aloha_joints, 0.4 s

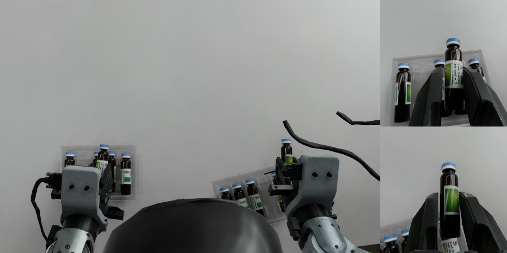R joints 25 -45 22 -54 54 18 -42, 165 -149 52, 75 5 -66, -9 -98 -18, 18. L joints 20 75 -29 -51 -54 4 43, 181 149 51, 77 -16 -62, -20 -98 -1, 18. Camera 118 11 723, 18 -1 -98, -8 -100 0
[0.345, 1.310, -0.512, -0.893, -0.940, 0.061, 0.754, 0.22, 0.437, -0.793, 0.389, -0.938, 0.939, 0.309, -0.734, 0.23]

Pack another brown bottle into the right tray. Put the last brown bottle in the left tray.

[0.495, 1.373, -0.433, -0.846, -0.921, -0.107, 0.708, 0.04, 0.573, -0.841, 0.414, -0.946, 0.828, 0.205, -0.571, 0.05]
